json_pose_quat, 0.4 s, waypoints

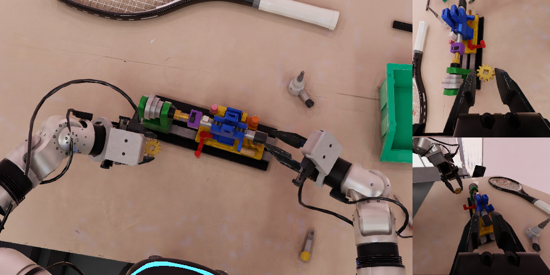R 330 -78 117, 33 92 -21, 94 -33 2, 20. L 283 124 84, 22 -70 -68, -95 -1 -30, 32. Camera 81 -19 936, 27 6 -96, 22 -98 0
{"right": {"position": [0.330, -0.078, 0.117], "rotation": [0.358, -0.631, -0.455, -0.516], "gripper": 0.020}, "left": {"position": [0.283, 0.124, 0.084], "rotation": [0.162, 0.609, -0.685, 0.366], "gripper": 0.032}}

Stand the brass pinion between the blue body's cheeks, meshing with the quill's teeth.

{"right": {"position": [0.329, -0.084, 0.115], "rotation": [0.386, -0.593, -0.431, -0.560]}, "left": {"position": [0.298, 0.091, 0.106], "rotation": [0.053, 0.471, -0.830, 0.293], "gripper": 0.000}}
